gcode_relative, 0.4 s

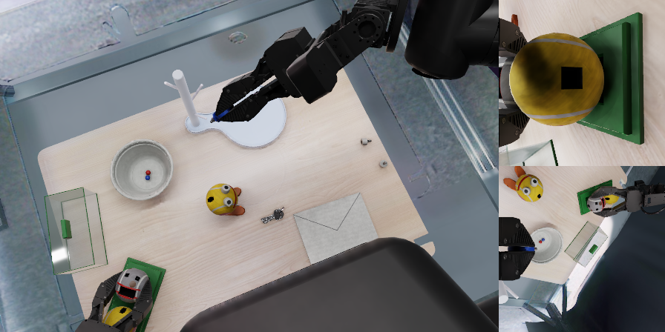R 382 -49 334, 7 74 -67, 85 31 43, 5. L 204 255 47, 58 -48 -65, 64 77 1, 56. Camera 146 8 904, 23 -10 -97, -38 -92 0

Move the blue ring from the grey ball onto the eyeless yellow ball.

T1 G91 G1 X0.0 Y0.0 Z0.0 A0.0 B0.0 C0.0 S0.0
T2 G91 G1 X0.2 Y-0.2 Z-7.1 A0.0 B0.0 C0.0 S40.3
